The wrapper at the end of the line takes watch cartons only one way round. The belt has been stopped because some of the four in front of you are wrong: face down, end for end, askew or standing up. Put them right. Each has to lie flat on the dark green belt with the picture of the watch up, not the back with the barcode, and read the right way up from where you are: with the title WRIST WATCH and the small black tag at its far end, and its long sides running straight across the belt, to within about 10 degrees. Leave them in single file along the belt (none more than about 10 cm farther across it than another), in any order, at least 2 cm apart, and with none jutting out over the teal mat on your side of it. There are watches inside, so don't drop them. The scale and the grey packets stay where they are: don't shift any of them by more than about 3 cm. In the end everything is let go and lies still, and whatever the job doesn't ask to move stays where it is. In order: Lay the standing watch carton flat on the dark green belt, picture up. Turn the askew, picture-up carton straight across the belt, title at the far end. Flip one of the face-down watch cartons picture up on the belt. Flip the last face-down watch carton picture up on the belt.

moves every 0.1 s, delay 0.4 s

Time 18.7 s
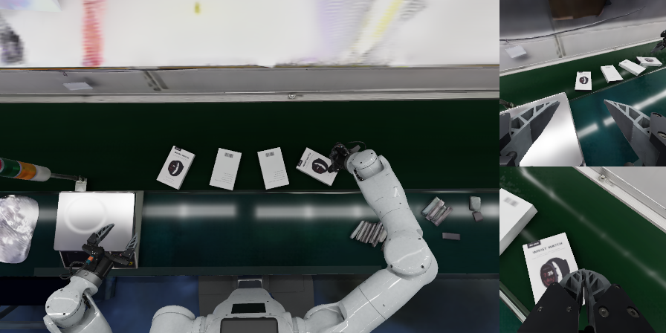C579 R579790317477590537576493564000e596687229 L392743245528559576593502464079e406738132

R506504500501494502500
R504504501501495502500
R503503501501494503500
R503503501501495503500
R504503501501496502500
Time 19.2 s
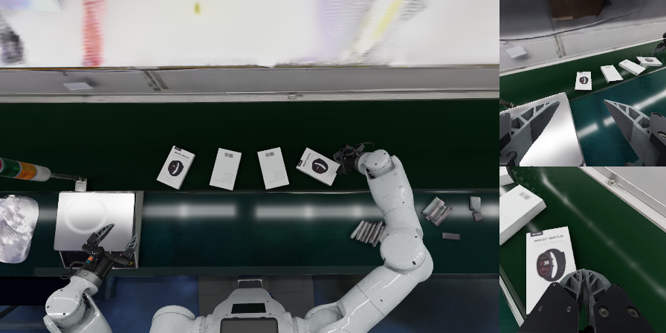C579 R584792317466588534567497574000e595692230 L392743245528559576593502464079e406738132

R502503501501495502500
R502503501501496502500
R502503501501496502500
R503502501501495502500
R503502501501496502500
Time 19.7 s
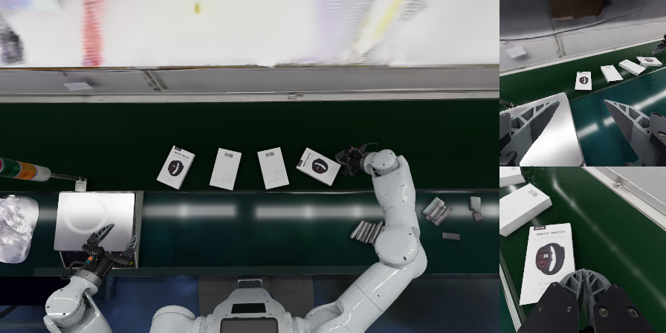C579 R586794317459585532560499580000e594697231 L392743245528559576593502464079e406738132

R503503501501496502500
R502503501501496503500
R502503501502496503500
R502504500501497501500
R501502500
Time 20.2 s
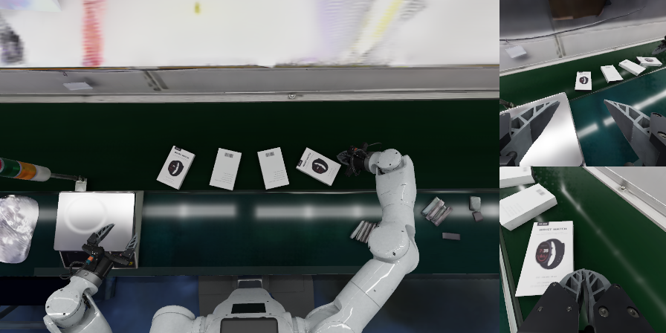C579 R588795317453583530554500584000e592702233 L392743245528559576593502464079e406738132

R498500502
R498499502
R498499501
R498499500
hold
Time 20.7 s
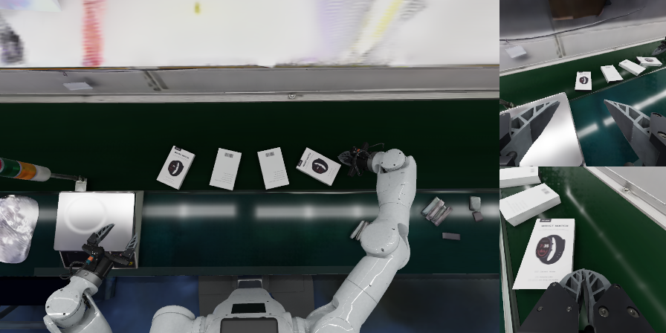C579 R589796317450582529550501586000e590708235 L392743245528559576593502464079e406738132

hold
hold
L500501501e500501500
L500503503501499498500e501503502
L500505507502498496500e502506503
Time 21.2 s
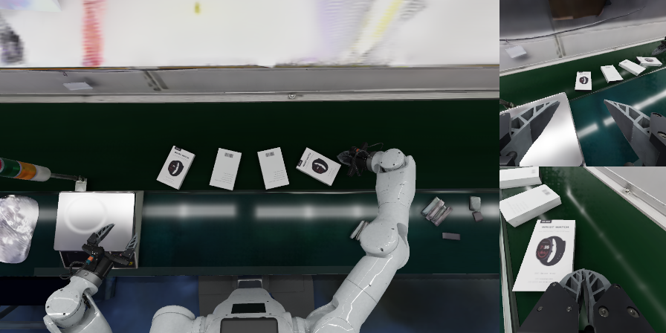C579 R588796317449581529550501587000e590708235 L392744245528559576593502464079e406738132

L500508511502498495500e503509506
L501512514503497493500e504512508
L503515518504496491500e506515509
L505518521504496490500e507517512
L508520525503497489500e507519515
L512523529503497487500e507521518
L517525533503496486500e510522520
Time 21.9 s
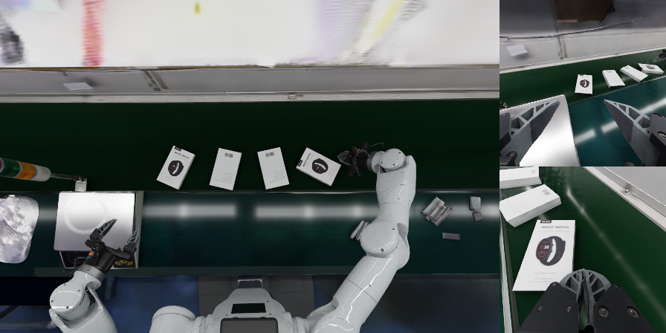C579 R588796317449581529550501587000e590708235 L392748250529554579595496468079e408742135

L523527537503497486500e511522522
L531528540502498486500e512522525
L538529543501498485500e513522527
L547527545500500485500e514521530
L556526546499501486500e514520533
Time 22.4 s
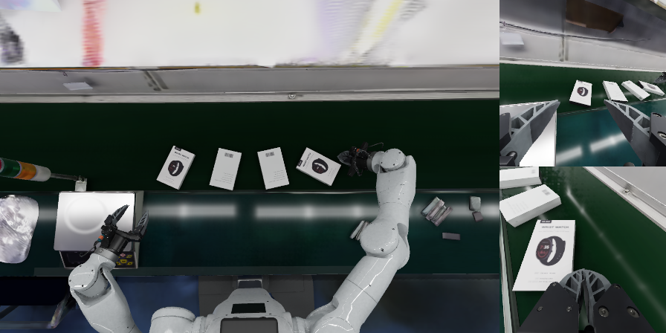C579 R588796317449581529550501587000e590708235 L397759265533543584594478475079e412752143

L565523547499502487500e515519535
L574521545498504488500e515517537
L582517543497506489500e516514539
L589513539496508491500e516512541
L594509534496509494500e516509542
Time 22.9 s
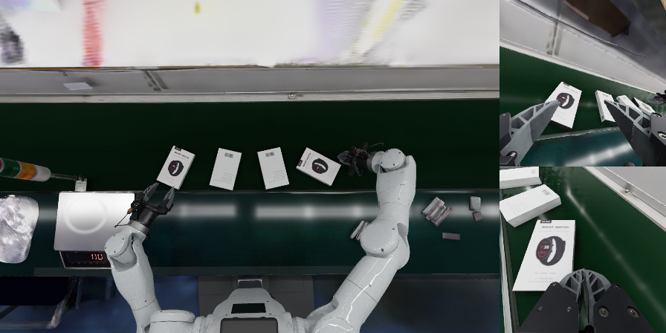C579 R588796317449581529550501587000e590708235 L418774287540534585587455478079e418763158

L597505528496509497500e517506542
L600502521496511499500e517503542
L600500513497512502500e516500542
L595500506497511504500e516497540
L591500499498511506500e516495539
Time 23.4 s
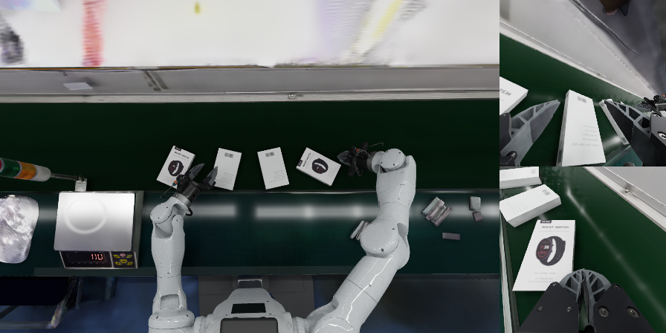C579 R588796317449581529550501587000e590708235 L461782307553533578576441474079e426769177

L584500494499512509500e516493538
L576502489500511511500e515491536
L567503487502510513500e514489534
L558505485503510514500e513488531
L549506485503508514500e513487529
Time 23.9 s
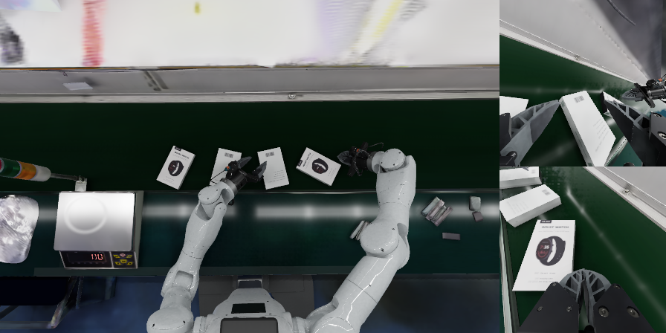C579 R588796317449581529550501587000e590708235 L508784311563542565575444464079e434768197

L539508486504507515500e512487526
L531508488505506515500e511487524
L524508491506505514500e509487521
L518507492506505512500e508488518
L512507494505504511500e507489515
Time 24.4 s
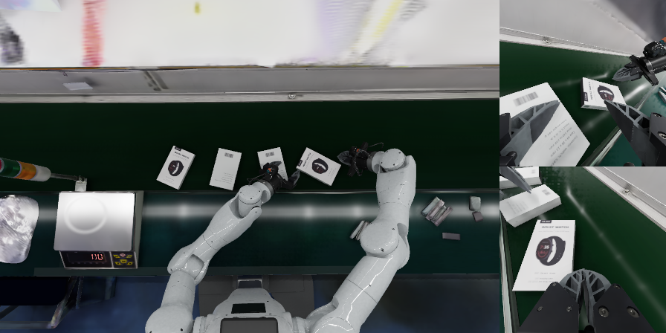C579 R588796317449581529550501587000e590708235 L537787305561555557579464451079e441763213

L508506497505502510500e506490513
L506504498504502508500e505492510
L504502499503501506500e504494507
L502501500502500503500e502496504
L502500499e501498502
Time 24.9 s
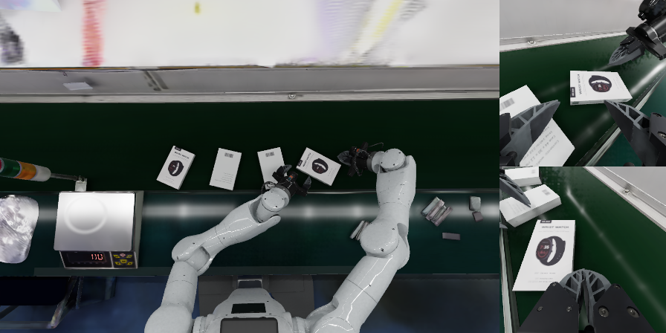C579 R588796317449581529550501587000e590708235 L547791301551563558581487443079e445757222

hold
hold
hold
hold
hold
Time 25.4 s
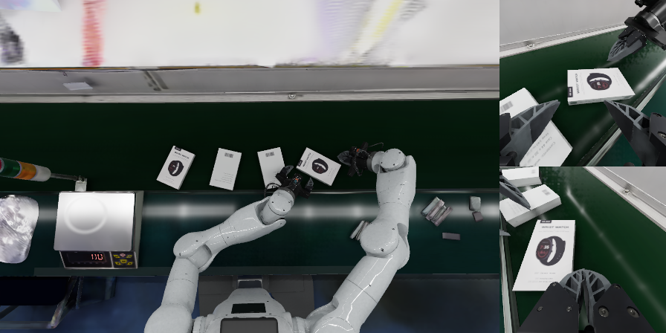C579 R588796317449581529550501587000e590708235 L548792300548564560581495442079e447755225

L500502500500501500460
L500504500500501500460
L499505501500500501460
R500500501 L500505501500500501460
L501505500500500500467
L501504499500500500486
L501505499
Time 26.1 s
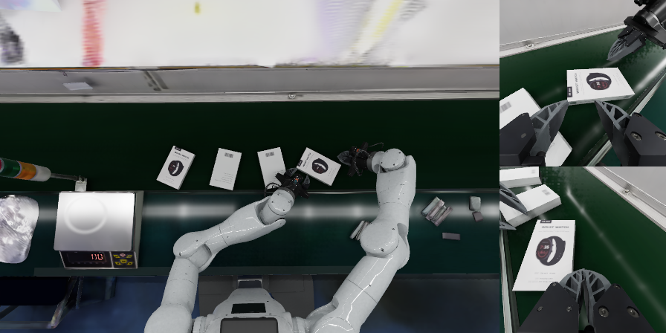C579 R588796317449581529550501587000e590708235 L548793300548564560581495441039e447755225

L501505499
R500506500 L501510499
R500512500 L502514499
R500511499 L501511498
R499509498 L501509498
